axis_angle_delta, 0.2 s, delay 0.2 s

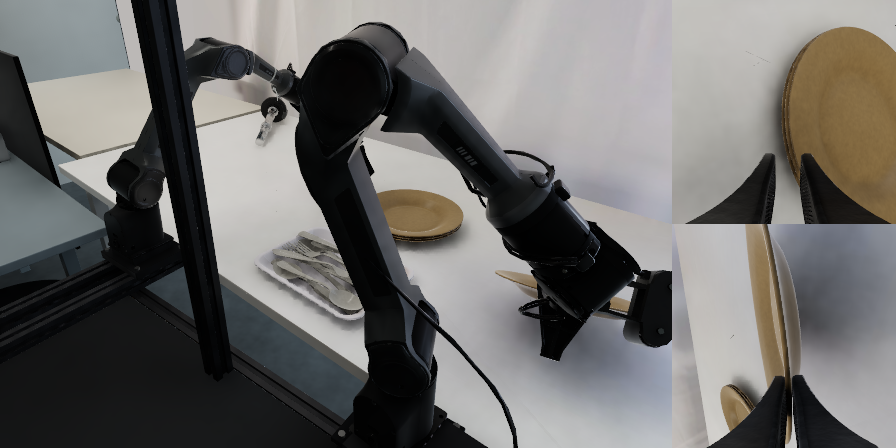R 223 -391 139, 73 16 -66, -65 -14 -75, 3. L 488 144 77, 26 -66 -71, -42 -74 53, 14. Camera -320 -487 510, 65 58 -49, 67 -74 0

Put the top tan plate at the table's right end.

right position: -5.0 -2.8 -0.4; rotation: 0.04 -0.09 -0.99 11.0; gripper: 0.0
left position: 0.0 0.0 0.0; rotation: 0.65 0.74 0.15 0.1
